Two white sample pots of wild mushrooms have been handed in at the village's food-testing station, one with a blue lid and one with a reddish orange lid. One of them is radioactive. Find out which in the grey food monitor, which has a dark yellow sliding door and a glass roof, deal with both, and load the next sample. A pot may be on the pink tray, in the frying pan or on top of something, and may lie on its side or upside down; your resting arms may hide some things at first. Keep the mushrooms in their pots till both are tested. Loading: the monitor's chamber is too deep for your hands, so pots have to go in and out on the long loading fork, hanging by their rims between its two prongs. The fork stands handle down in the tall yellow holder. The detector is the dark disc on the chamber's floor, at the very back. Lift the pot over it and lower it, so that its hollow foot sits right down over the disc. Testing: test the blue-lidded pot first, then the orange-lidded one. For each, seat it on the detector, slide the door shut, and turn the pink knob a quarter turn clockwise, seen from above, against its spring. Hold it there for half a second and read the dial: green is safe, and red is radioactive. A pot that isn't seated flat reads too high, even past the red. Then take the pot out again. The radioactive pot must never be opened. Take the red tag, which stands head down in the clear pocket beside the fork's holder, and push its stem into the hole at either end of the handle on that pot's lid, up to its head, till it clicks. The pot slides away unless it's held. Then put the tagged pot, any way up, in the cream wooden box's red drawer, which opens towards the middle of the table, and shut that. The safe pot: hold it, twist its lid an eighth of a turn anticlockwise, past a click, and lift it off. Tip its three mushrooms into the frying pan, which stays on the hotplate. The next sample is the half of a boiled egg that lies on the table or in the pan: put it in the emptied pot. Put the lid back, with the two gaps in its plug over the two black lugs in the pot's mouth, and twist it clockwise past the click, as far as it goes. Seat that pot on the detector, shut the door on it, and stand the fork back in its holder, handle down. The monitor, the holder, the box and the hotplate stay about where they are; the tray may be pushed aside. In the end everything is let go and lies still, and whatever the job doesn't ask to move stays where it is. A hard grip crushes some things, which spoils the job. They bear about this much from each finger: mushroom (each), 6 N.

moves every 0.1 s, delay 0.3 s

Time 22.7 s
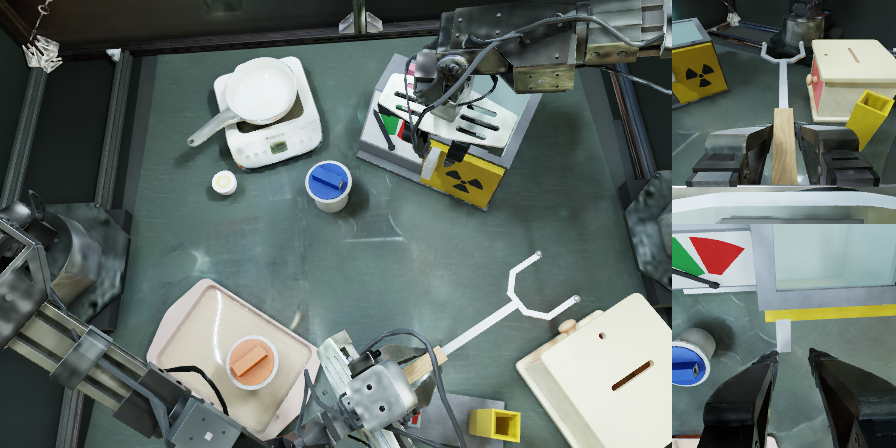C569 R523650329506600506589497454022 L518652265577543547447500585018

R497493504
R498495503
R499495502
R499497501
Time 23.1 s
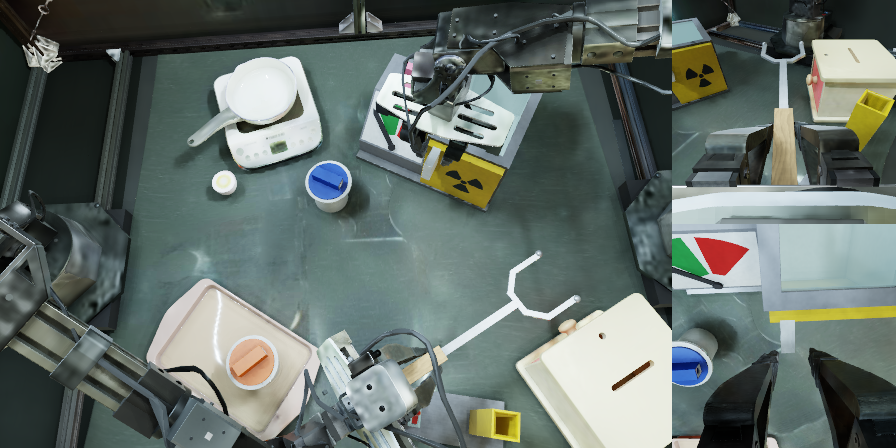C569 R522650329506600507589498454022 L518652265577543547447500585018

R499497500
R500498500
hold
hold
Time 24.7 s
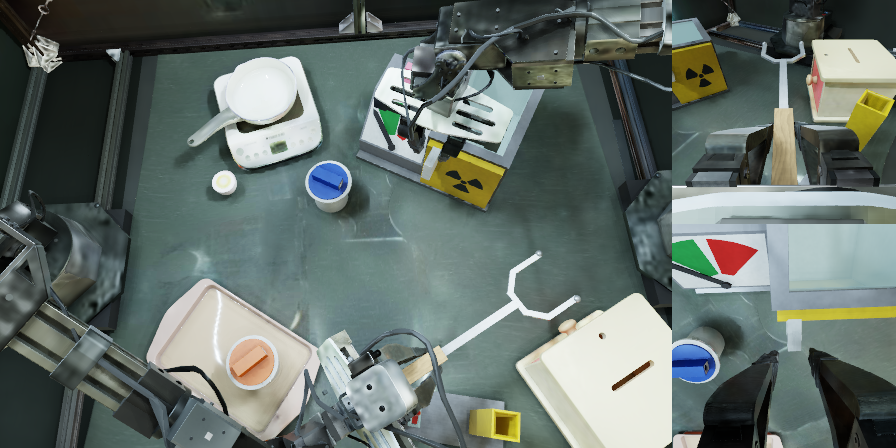C569 R521649330504600508589500455022 L518652265577543547447500585018

R480521514
R464513523
R453507528
R452506528
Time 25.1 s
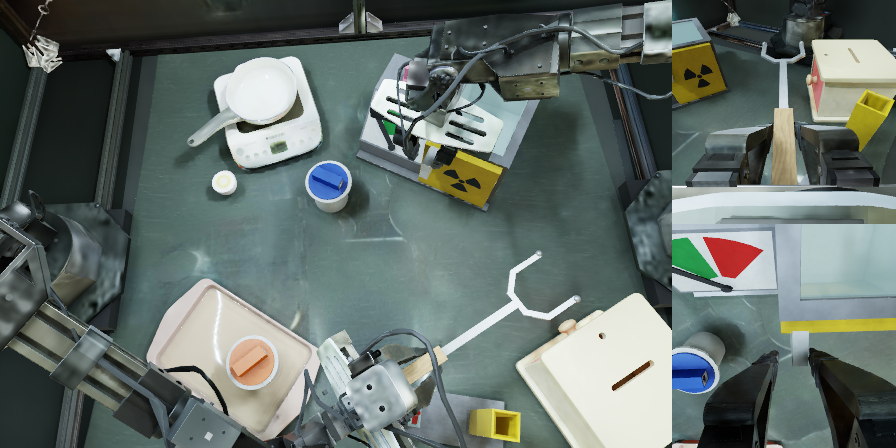C569 R520655331503600508589501455022 L518652265577543547447500585018

R460506524
R467505520
R478504513
R485504509
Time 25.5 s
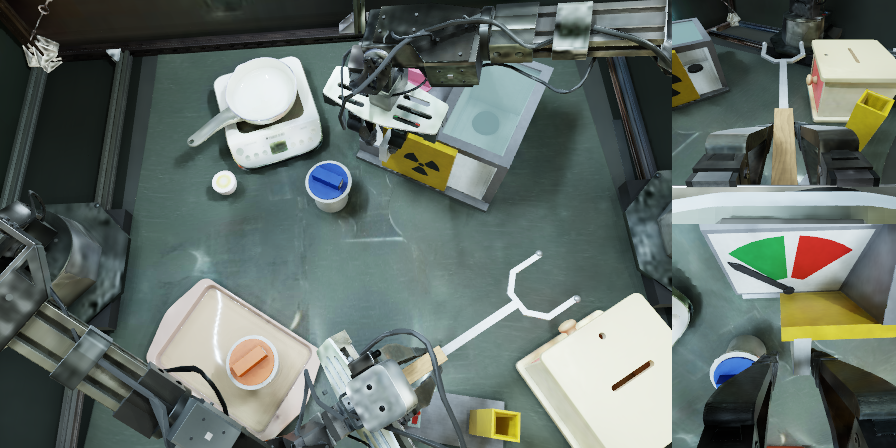C569 R504657339505600507589499455022 L518652265577543547447500585018

R494502504
R497499502
R499485499501497501500
R500471496500494501500
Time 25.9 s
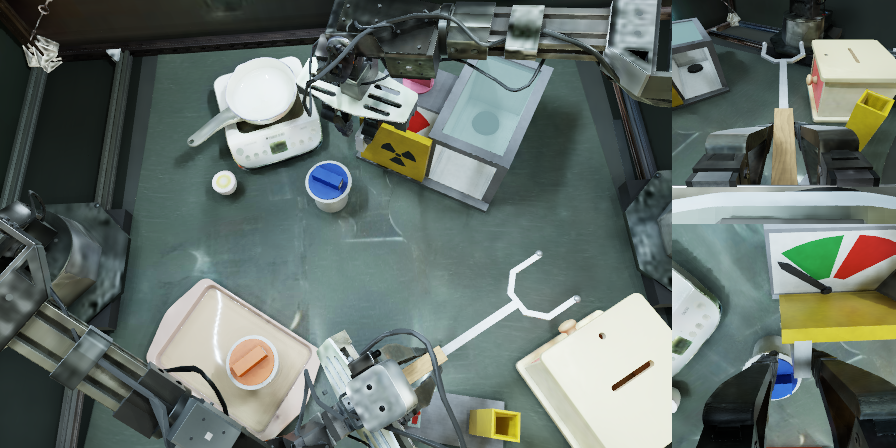C569 R497658343506600507589498455022 L518652265577543547447500585018

R497460493500483501515
R492453490499473502515
R487464487498461502509
R484473484498453501500
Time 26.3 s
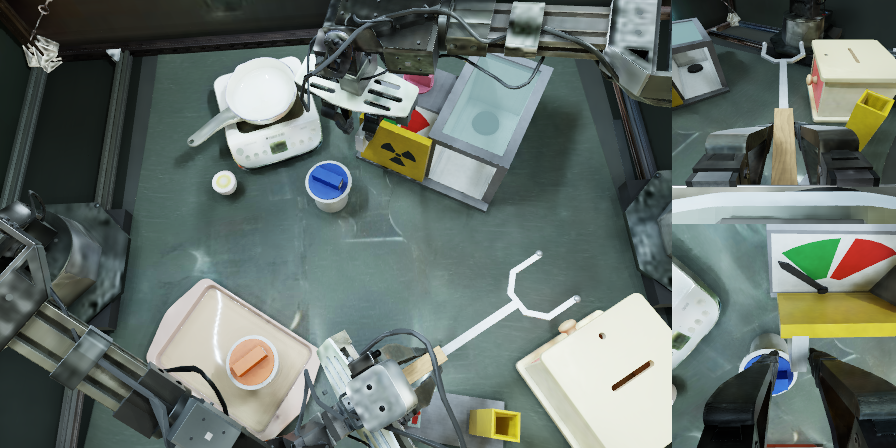C569 R498654343507600507592496461025 L518652265577543547447500585018

R482487482498450500500
R481499482497449499500
R481510482497449499500
R481514483497449499500
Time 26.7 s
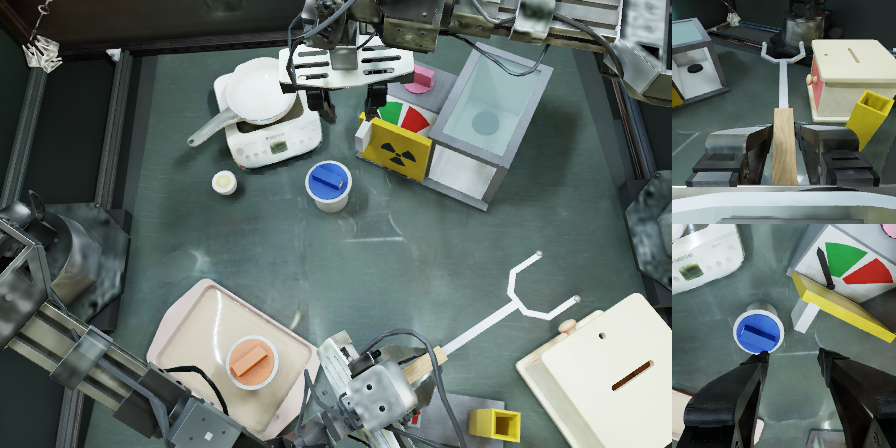C569 R495642339502600506599497510036 L518652265577543547447500585018

R483524484497455499500
R484532485497461499500
R487532488498474500500
R491530491499484500500
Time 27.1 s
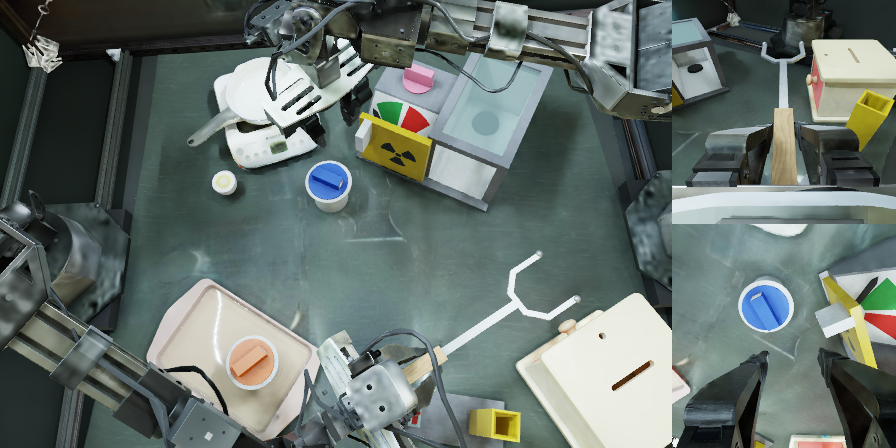C569 R490643335500600504577497563036 L518652265577543547447500585018

R496521493499492500500
R499514494499496499500
R499508493
R499506494
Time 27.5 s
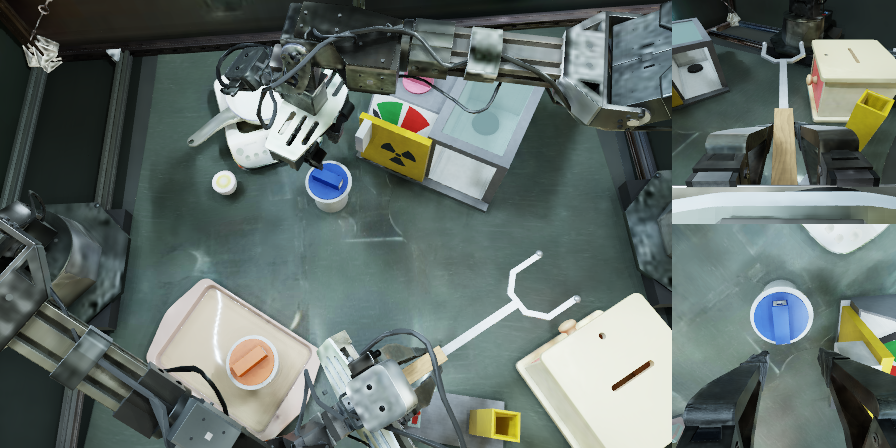C569 R487652333499600502549499587036 L518652265577543547447500585018

R500506494
R500507494
R500505495
R499503497
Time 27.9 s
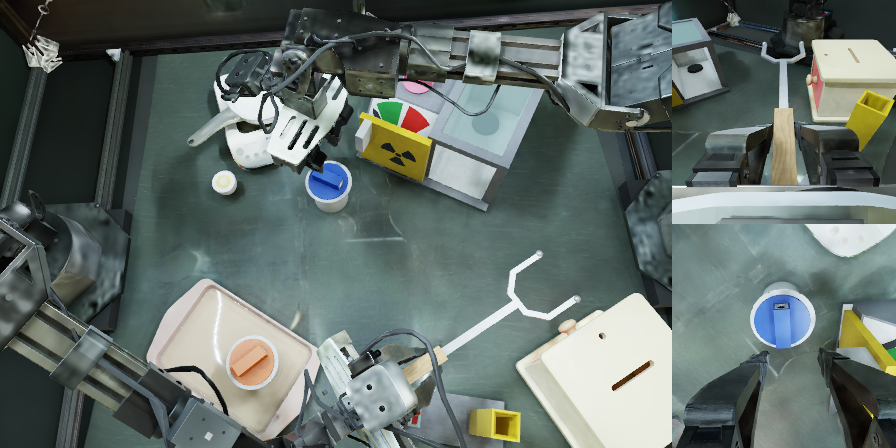C569 R487654333499600502546499589036 L518652265577543547447500585018

R499502498
hold
hold
hold
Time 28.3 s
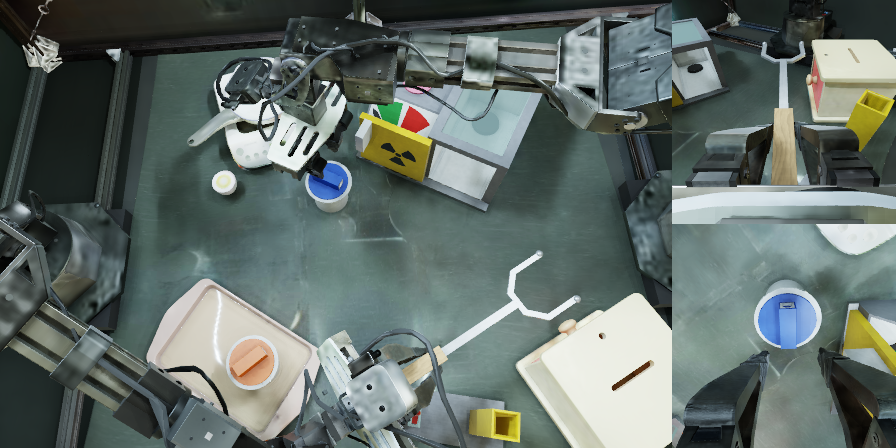C569 R487656331500600501546499589036 L518652265577543547447500585018

hold
R500505500 L495491499498496498490
R499509500 L491482497497493496490
R499521499501499499500 L475475492493482494490
R499529498501498498500 L460469485490474493490
R500529498 L447487479492468497490
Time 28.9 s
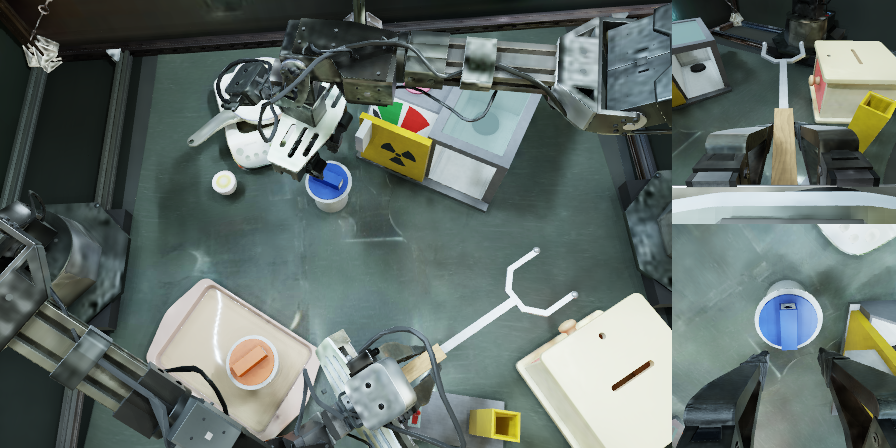C569 R486657331500600501546499589036 L518651266575543549445501583018

R501526499 L440510477496465502490
R501516500 L448536485501468507490
R501509502 L457547491505474509490
R502504502 L475541503506482508490
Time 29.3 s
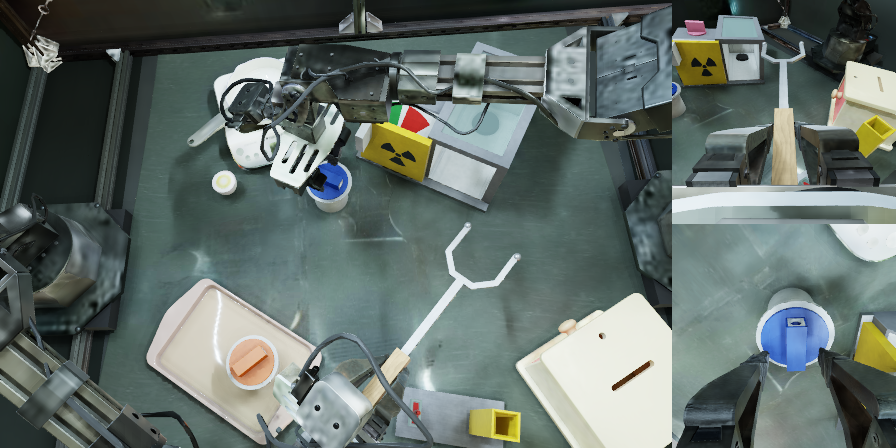C569 R486664330501600501544499590036 L507644263563543565425512565018

R501502501 L487532510506489506490
L495518509503495504490
R501501501 L499508508501497502490
L499502504
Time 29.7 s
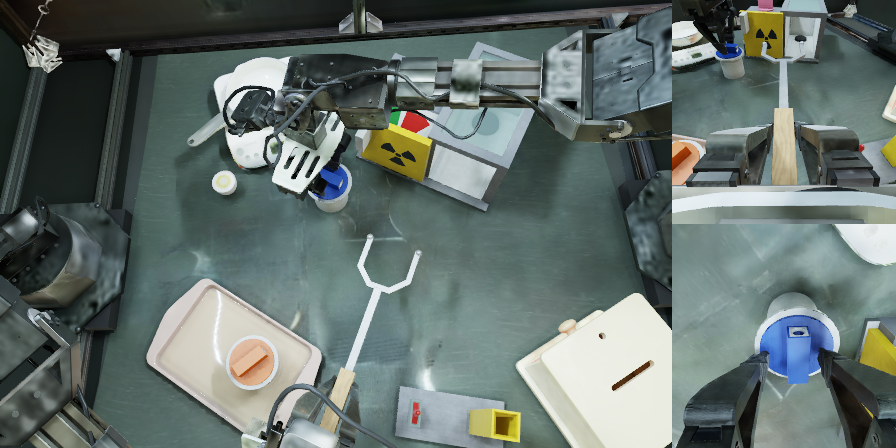C569 R486668330501600501544499590036 L492658259533544584406502535018

L499502502
R500500500501500500470 L499502501
R500500501501500500470 L499501501
R500499500500500500482 L498502501
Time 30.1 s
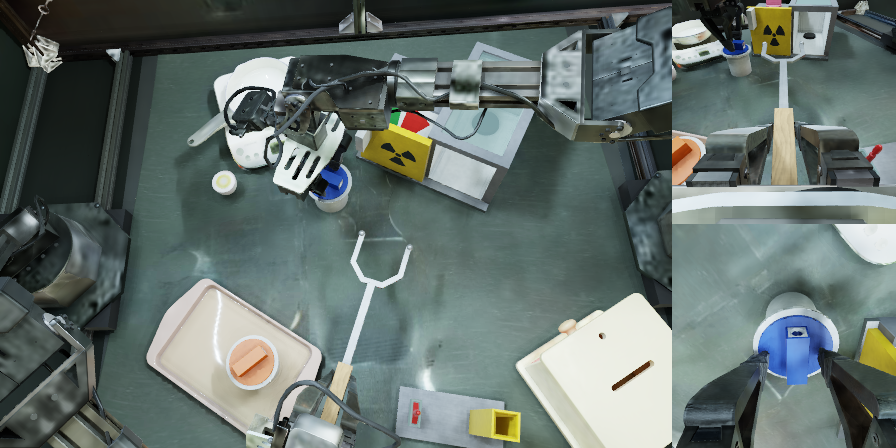C569 R486668330501600501544498590036 L492661261529543585405500532018

R499499499500500501492 L499501501
R500499500500500501492
R500499500500500500492
R500490501
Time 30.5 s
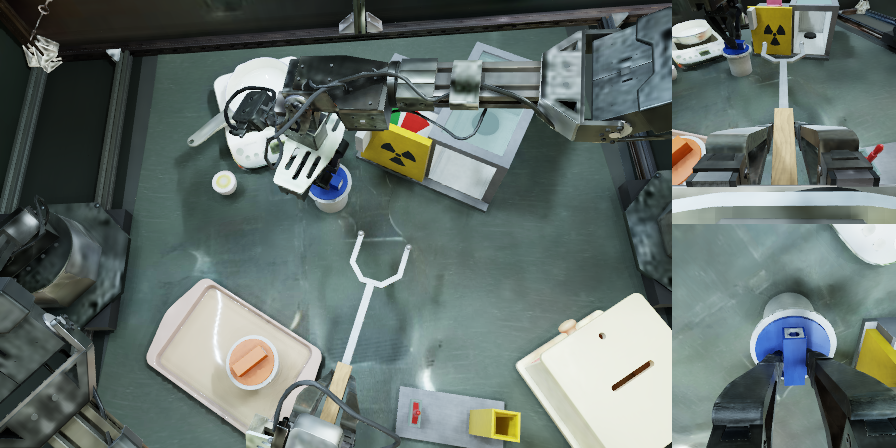C569 R486668330501600502544497590015 L491661261529543585405499532018

R500482500
R499470501500501501490
R498460501500503503490
R504455497500513503490
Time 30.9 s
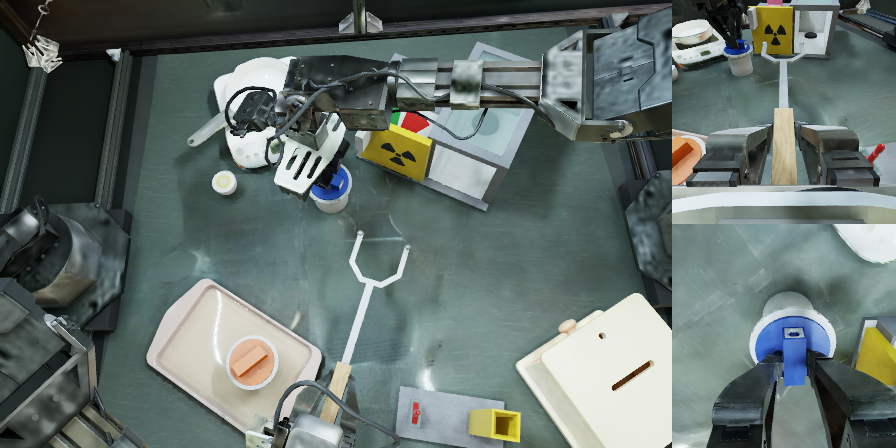C569 R487668330502600502544497590015 L491661261528543586405499532018

R508450494501522504490
R514455489501532505490
R520464485501539504490
R524476483501541503490
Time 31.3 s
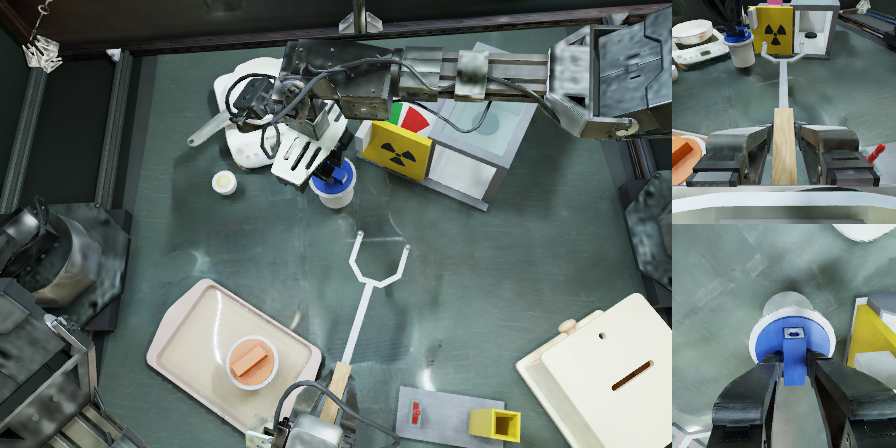C569 R489660330505600501552496585015 L491661261528543586405499532018

R524483482501541503490
R524490483500541503490
R525494483500542503490
R525502484500542503490
